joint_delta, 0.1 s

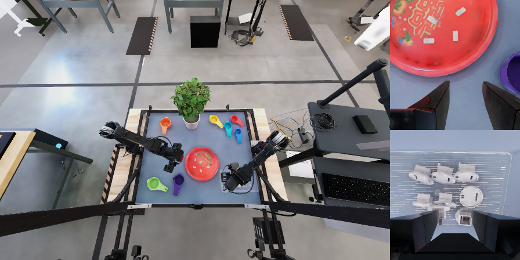R joints 42 102 63 -53 0 131, -201 -241 49, 3 -2 -100, -2 100 -2, 44. L joints -17 86 59 -37 0 0, -102 123 134, -13 -44 -89, -96 29 0, 30. Camera -301 19 1035, 43 0 -90, 0 -100 0

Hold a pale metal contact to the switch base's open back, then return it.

R497481534446501495501 L500500500500500500501
